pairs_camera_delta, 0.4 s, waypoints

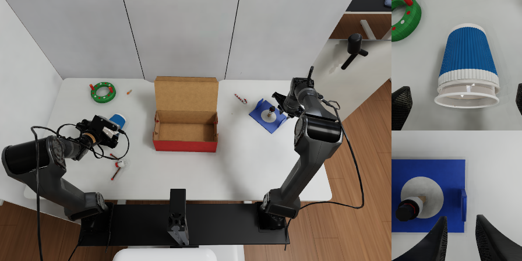R 377 -68 988, 11 35 93, 68 66 -33, 26. L -367 -3 963, 9 -28 96, 88 48 6, 99. Camera 933, 1 -48 -88

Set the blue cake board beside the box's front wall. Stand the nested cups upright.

R: position x=+0 y=+6 z=+5 rotation rx=-0.9 ry=+0.0 rz=+0.5 grip=-1 | L: position x=+2 y=+8 z=+14 rotation rx=-1.0 ry=+1.6 rz=-0.3 grip=+1
